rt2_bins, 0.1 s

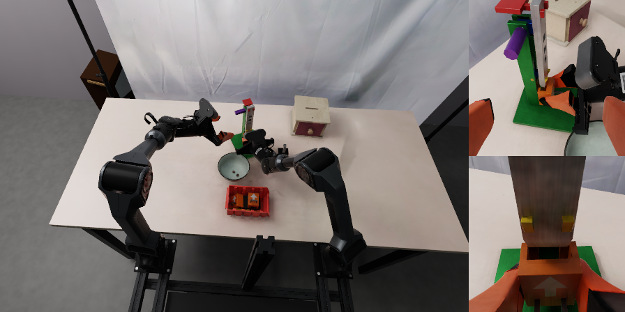R 472 -14 58, 84 34 -43, 38 -93 1, 39. L 404 89 215, 47 -73 -50, -84 -54 1, 90. Camera -193 48 943, 54 0 -84, 2 -100 2

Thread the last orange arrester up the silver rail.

0 128 128 128 128 128 128 255 128 128 128 128 128 128 25
